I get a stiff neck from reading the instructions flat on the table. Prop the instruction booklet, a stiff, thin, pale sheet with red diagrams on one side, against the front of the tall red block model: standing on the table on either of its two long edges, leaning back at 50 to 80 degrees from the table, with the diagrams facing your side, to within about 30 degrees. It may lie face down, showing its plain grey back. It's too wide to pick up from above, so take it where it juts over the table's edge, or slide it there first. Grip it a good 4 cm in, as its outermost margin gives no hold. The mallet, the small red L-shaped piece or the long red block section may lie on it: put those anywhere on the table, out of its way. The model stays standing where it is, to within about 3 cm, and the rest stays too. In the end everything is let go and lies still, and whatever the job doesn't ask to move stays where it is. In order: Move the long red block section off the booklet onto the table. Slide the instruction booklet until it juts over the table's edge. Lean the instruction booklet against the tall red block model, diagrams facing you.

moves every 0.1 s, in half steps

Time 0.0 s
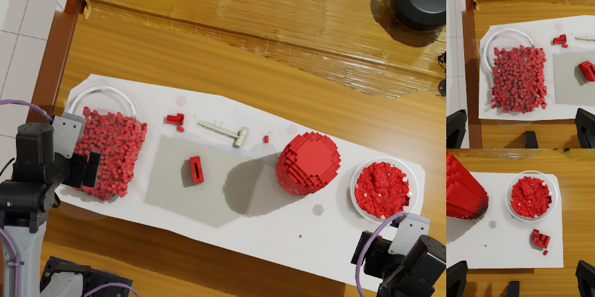C581 R582795250515585550596499472090 L426794293510587549597502476090

R487508506498498501468
R473516513498496501468
R451530522496494499483
R439538526494494500500
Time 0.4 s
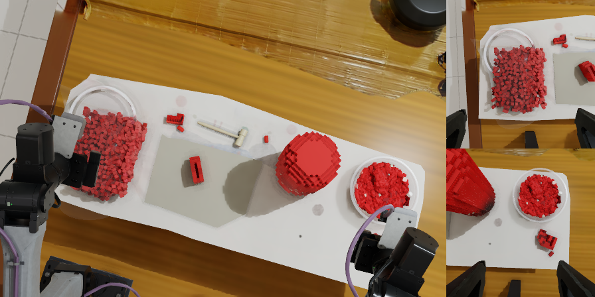C581 R577797252512586549597499477059 L426794293510587549597502476090

R439536526496498499500
R442532527497500499500
R442534529497502499500
R441536532497502499500
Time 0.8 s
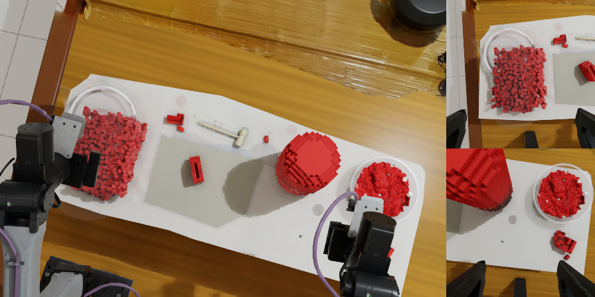C581 R563805257508589546599498485059 L426794293510587549597502476090

R460528526
R461532528496504499500
R455534529496502499500
R439542532493498498500
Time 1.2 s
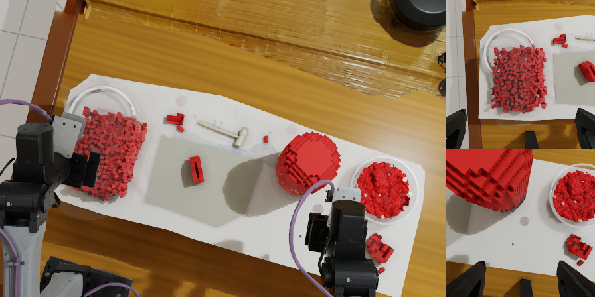C581 R555810261507590544599498488059 L426794293510587549597502476090

R454536526
R456536527496502499500
R452536528496502499500
R439542532493498498500
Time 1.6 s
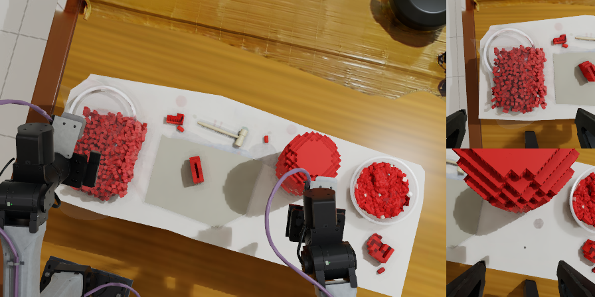C581 R545816265505591541600498493059 L426794293510587549597502476090

R452536526
R454534528496500499500
R452530528497500499500
R439536532497498499500
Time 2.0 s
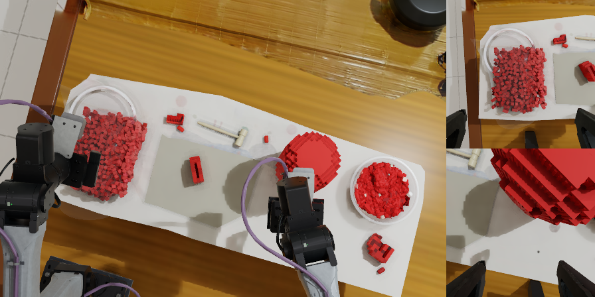C581 R538821269504593538600498496059 L426794293510587549597502476090

R450530529
R452526533497500499500
R447522536499500498500
R436526542497496499500
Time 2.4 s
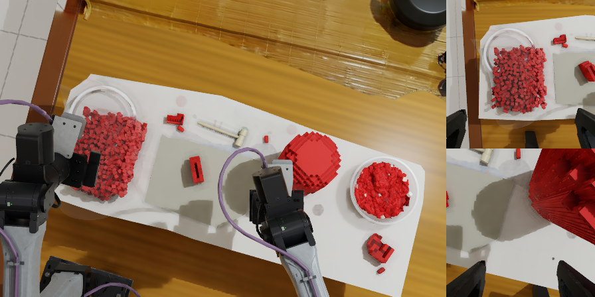C581 R527829273502594533600497501059 L426794293510587549597502476090

R447522532
R449524531498498501500
R445524532498498501500
R432530537498496501500
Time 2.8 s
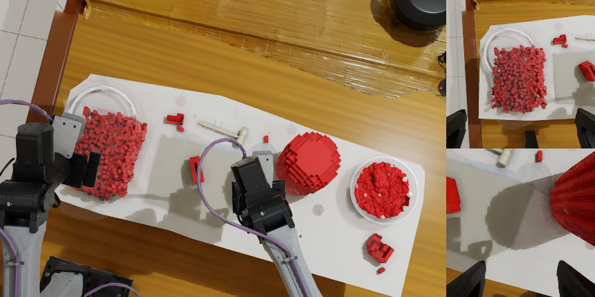C581 R518834278501595531600497505059 L426794293510587549597502476090

R444526529
R445528526496496499500
R442526529496496499500
R430532536494494500500
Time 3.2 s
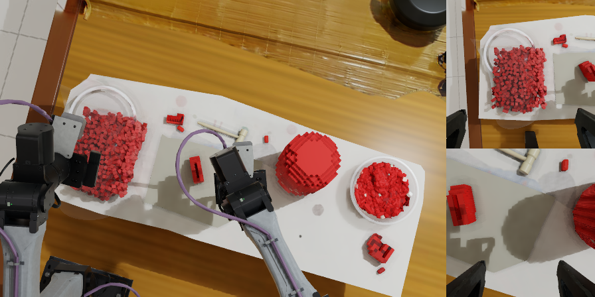C581 R508839283500595530600497509059 L426794293510587549597502476090

R444530522494496500500
R445534518492496501500
R444534520492494501500
R431536529492494501500
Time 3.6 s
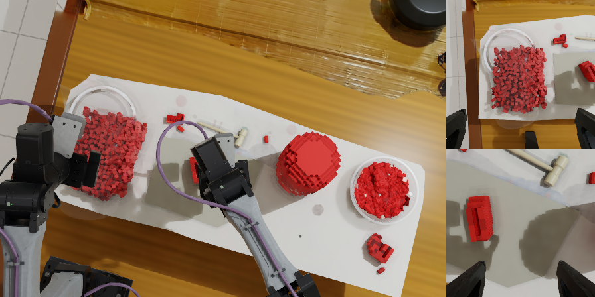C581 R499845289498596528599498513059 L426794293510587549597502476090

R444534514489494499500
R453538505489496497500
R465534501489496497500
R466532505491498499500
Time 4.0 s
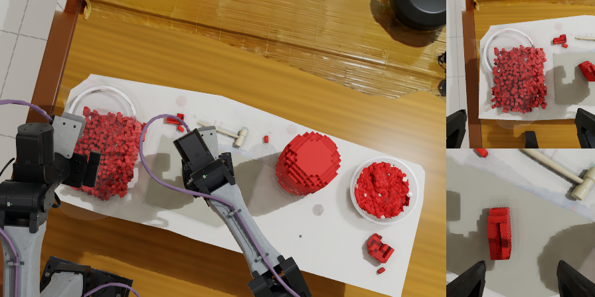C581 R492850291497597526599498516059 L426794293510587549597502476090

R470532504491498499500
R474528498491498499500
R478522497491498499500
R484520495491498499500
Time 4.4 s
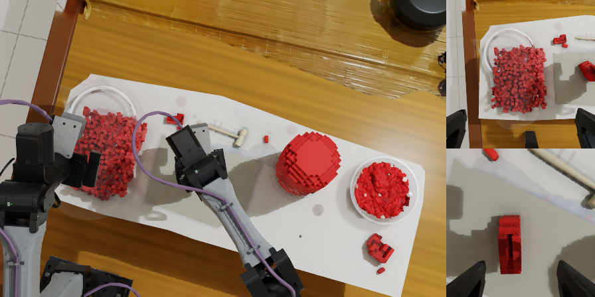C581 R487854294496597524598499518059 L426794293510587549597502476090

R487520494493500498500
R489524493493500498500
R489526493493500498500
R487524494493500498500
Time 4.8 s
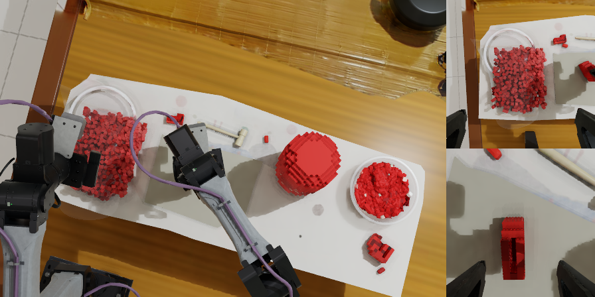C581 R486855294496597523598499518059 L426794293510587549597502476090

R490518495
R490512495
R494508494
R494508494
R494508494
R494508494
R494508494
R494508494
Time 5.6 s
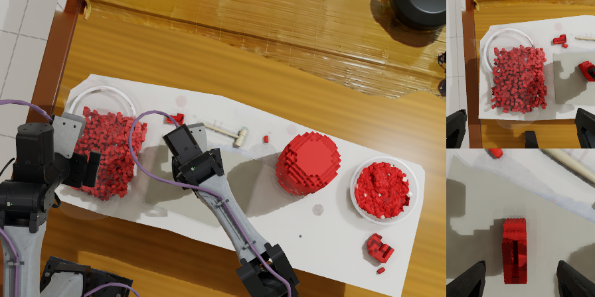C581 R485857294497597523598499519059 L426794293510587549597502476090

R494508494
R496508493
R499506492
R503502495
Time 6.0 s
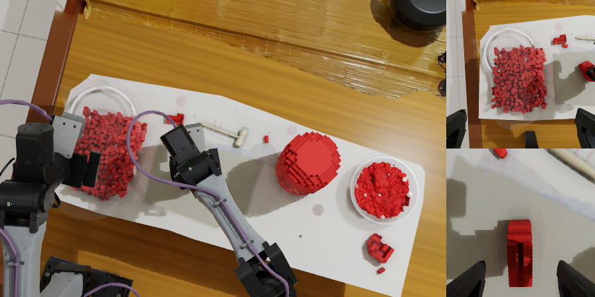C581 R484858294496597522598500519059 L426794293510587549597502476090

R503500497
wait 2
R501512496
R500526494499498498500
R501546489
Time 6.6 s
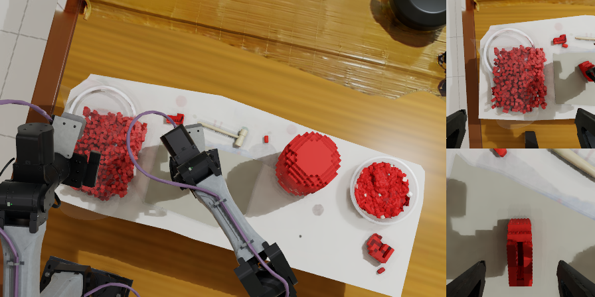C581 R484859293497598522598499519059 L426794293510587549597502476090

R501566485
R501560489
R497548499
R497534505
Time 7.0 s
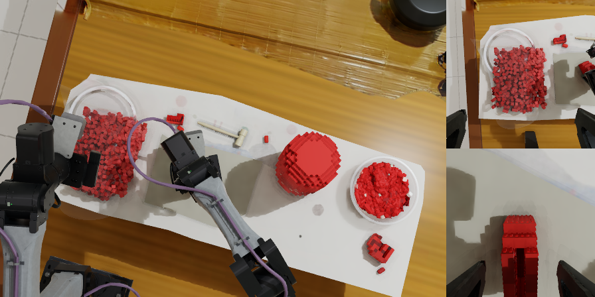C581 R484867291497598520598499519059 L426794293510587549597502476090

R501526504
R502520499500498500460
R503516497500498500460
R505514496499498498470
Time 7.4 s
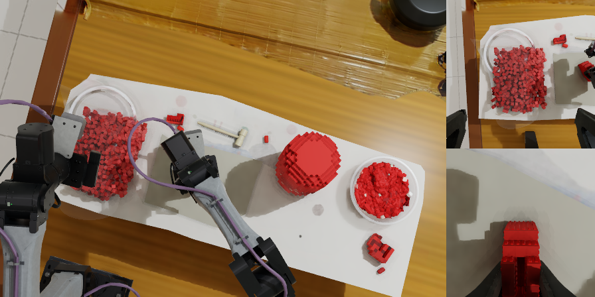C581 R484868292496598521598499519024 L426794293510587549597502476090

R505514496499498498487
R507514496499498498487
R507514496499498498487
R506500494
R507484496
R515458489
R524430484
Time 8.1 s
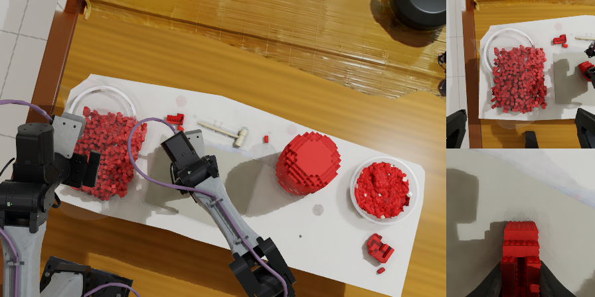C581 R484868291497598521598499519024 L426794293510587549597502476090

R545424471499494498490
R565418460500492500490
R561430461503492501490
R569450461503492501490
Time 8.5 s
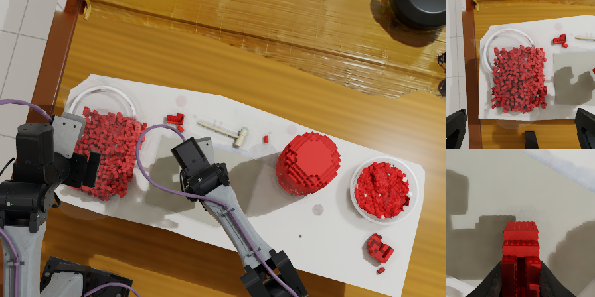C581 R490860286498598518598498521024 L426794293510587549597502476090

R571470458504490501490
R576480448503488501490
R575476452507488502490
R571470460510488505490
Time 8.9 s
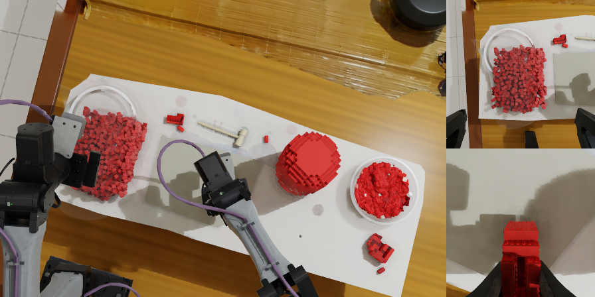C581 R504860275499599514597497524024 L426794293510587549597502476090

R569470461513486506490
R545474477512488505490
R546478474510488505490
R551482471510488505490
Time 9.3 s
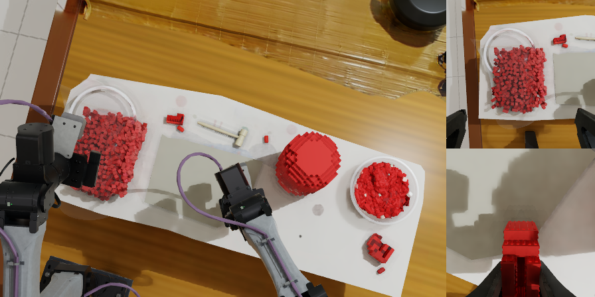C581 R512858270497599517596498527024 L426794293510587549597502476090

R569486452508488504490
R553480468509490503490
R551480471509488503490
R553484468509488503490
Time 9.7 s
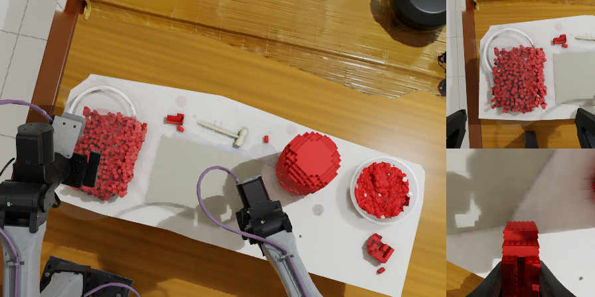C581 R521857264497598517596498529024 L426794293510587549597502476090

R568490451507486502490
R553488464507490502490
R552488466507488502490
R556492465507488502490
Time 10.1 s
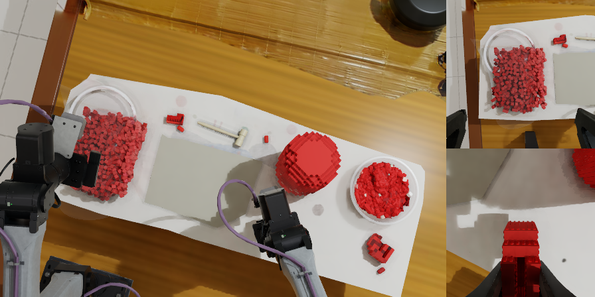C581 R530857258496598519595498531024 L426794293510587549597502476090

R570496450505486503490
R555494463504488501490
R553494468504486501490
R557500467504486501490
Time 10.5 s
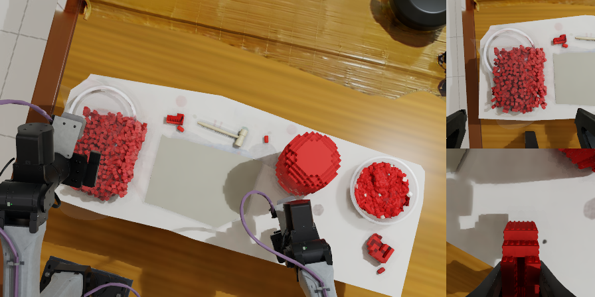C581 R541856252495598519594499533024 L426794293510587549597502476090

R574504455503488501490
R556500465504488501490
R551498471503486503490
R557502469503484503490
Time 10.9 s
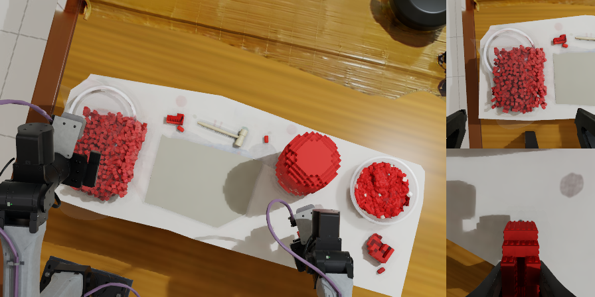C581 R552857248494598520594499533024 L426794293510587549597502476090

R574504461501488504490
R551502469503486501490
R543508471503484501490
R538516473503484503490
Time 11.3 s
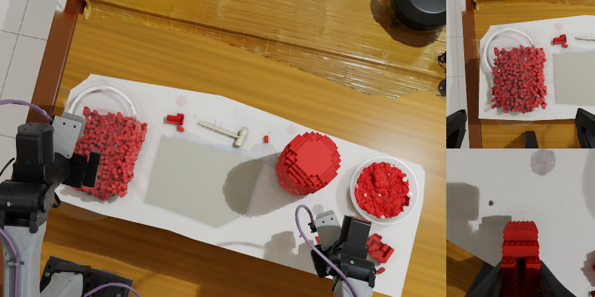C581 R561857246494598520594499534024 L426794293510587549597502476090

R545520471503488503490
R532530477503488503490
R513534487503486503490
R503538491503488503490
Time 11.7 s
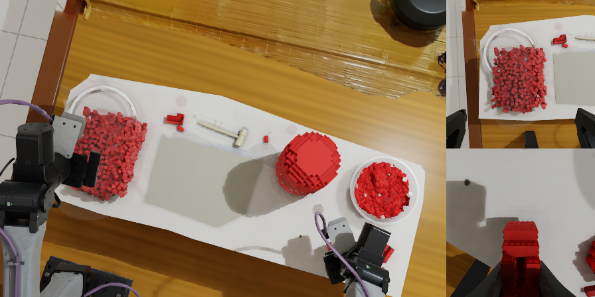C581 R568861242493598519594500534024 L426794293510587549597502476090

R501532496505490503490
R503526497504494501490
R499516498504494501490
R499516496504494501490
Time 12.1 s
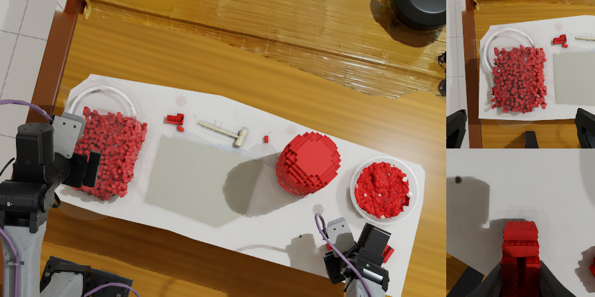C581 R569865242493598520593499537024 L426794293510587549597502476090

R496518493503496503490
R495524491
R495522491
R496516493
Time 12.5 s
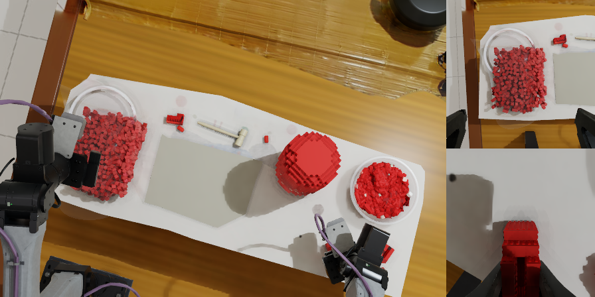C581 R569868242492598519593500537024 L426794293510587549597502476090

R496508495
R496506493
R495506491
R492506490
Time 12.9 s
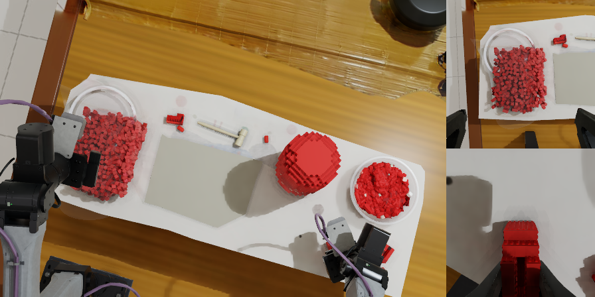C581 R570868243493598521593499537024 L426794293510587549597502476090

R492506488
R492506488
R492506488
R492506488
R492506490
R495504491
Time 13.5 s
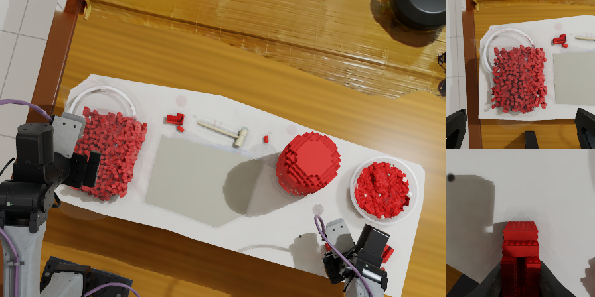C581 R569869242492598520593500537024 L426794293510587549597502476090

R496500495
R496500495
R496500495
R496500495
R496500495
R496500495
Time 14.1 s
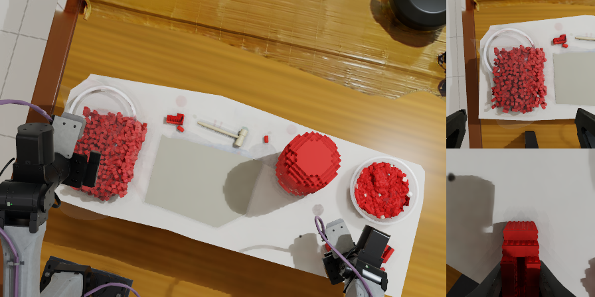C581 R569869242492597521593500538024 L426794293510587549597502476090

R496500495
R497500497
R499500496
hold
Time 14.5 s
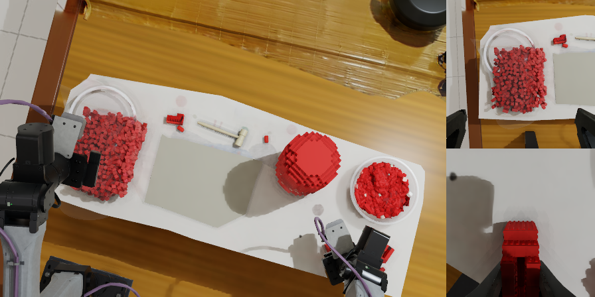C581 R569869242491597521592500538024 L426794293510587549597502476090

hold
hold
hold
hold
R499500496498500501521 L509512503498500501460
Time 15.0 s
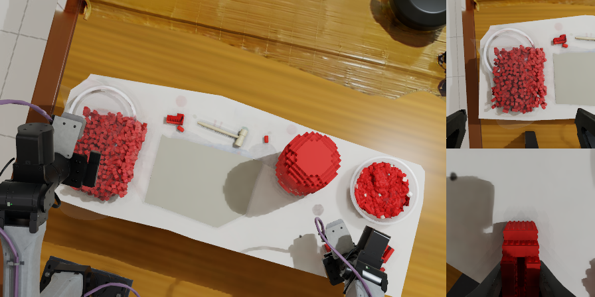C581 R569869242491597521592500538026 L426794293510587548597502476081

R499500496499500498521 L521524508494500502460
R499488498499500498516 L538544515490498503460
R501474504 L548556524489498504475
R505466509 L547560529489494504484
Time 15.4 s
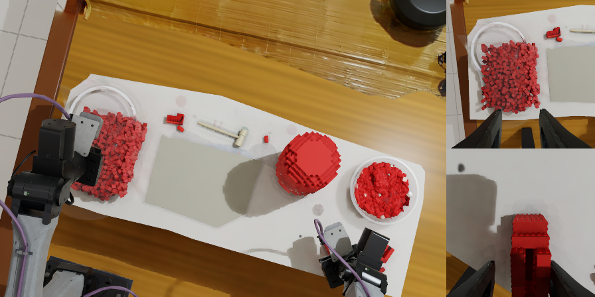C581 R568868239490598519592502538043 L432800294511589543596501473030

R509444514505504496500 L546560531489492504500
R513426519507506496500 L548558531490490503500
R514412518508508498500 L550560532490492503500
R511430513506506498500 L536546526492492502500
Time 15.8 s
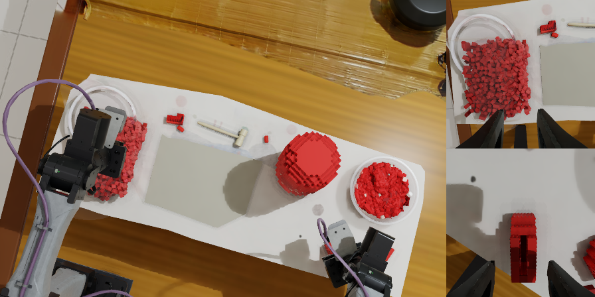C581 R569860241491597522592500538043 L441811297509593536596501473027

R509430510504514501500 L536546526492492502500
R511424507504520501500 L542550524493492504500
R515406514510526499500 L552560525489494506500
R516422518512522498500 L540552521491494505500
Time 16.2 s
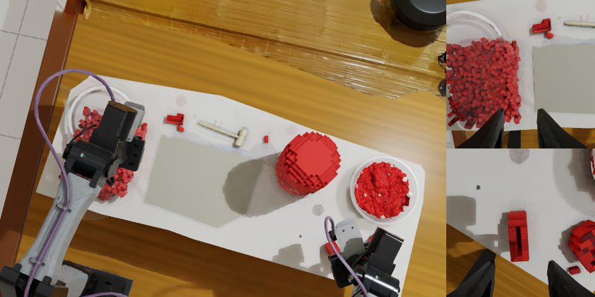C581 R570847242493596526595498532043 L449820300507595529597501474027

R513436513510520499500 L537552522490494503500
R511448509507520502500 L539550523490494503500
R515442514509522501500 L550560526489494504500
R514448518510518499500 L543548522491496505500
